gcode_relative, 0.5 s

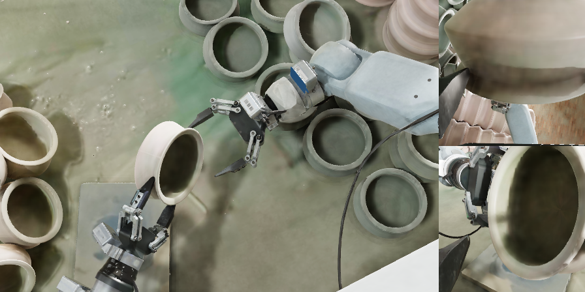R 404 -42 255, -9 98 -15, 100 10 0, 101. L 372 44 257, 62 -78 1, 27 23 94, 94. Camera 120 56 1202, 28 -14 -95, -43 -90 0

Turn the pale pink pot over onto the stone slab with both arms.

T1 G91 G1 X-11.9 Y40.1 Z-16.8 A-3.5 B-0.6 C1.2 S101.4
T2 G91 G1 X-8.7 Y39.9 Z-22.0 A10.0 B-13.8 C-5.6 S89.6
